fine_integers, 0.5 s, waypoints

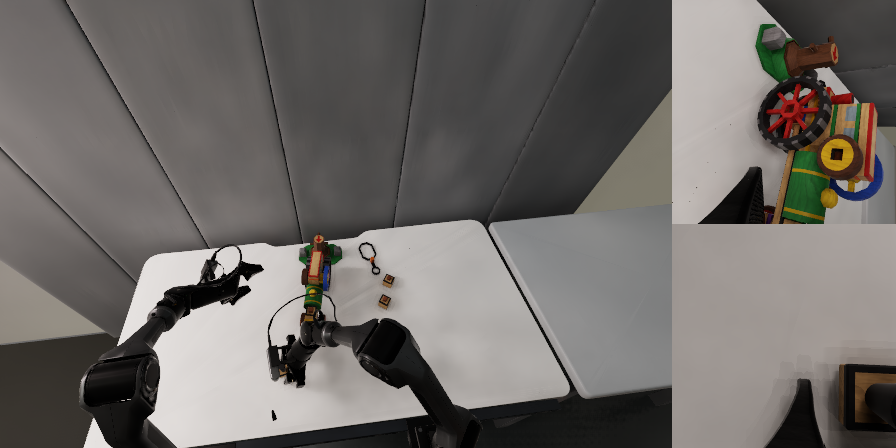R 226 98 16, -11 48 -87, 98 20 -2, 53. L 435 169 202, 55 -65 -53, 17 -54 83, 90. Camera -75 -47 1007, 65 -4 -76, -9 -100 -3
22621,9772,1610,-17186,-20848,-4245,5293,43511,16944,20170,21160,5259,5357,9034

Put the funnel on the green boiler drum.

23025,10490,1736,-17087,-20901,-4488,5370,43512,16943,20179,21146,5253,5378,9082
